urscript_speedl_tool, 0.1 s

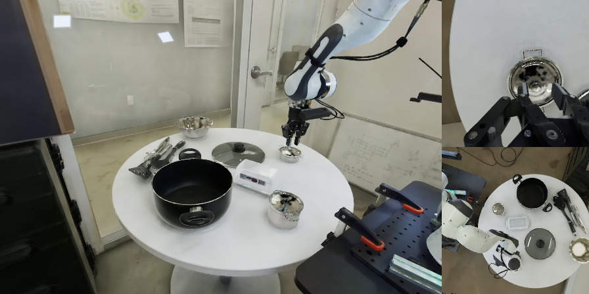R 324 422 893, 0 100 -2, -91 -1 -42, 40. Camera 502, 1 45 89, 100 -3 0

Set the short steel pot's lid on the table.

speedl(in_tool([0.004, -0.001, 0.027, 0.00, 0.00, 0.00]), a=5)
rq_move(141)
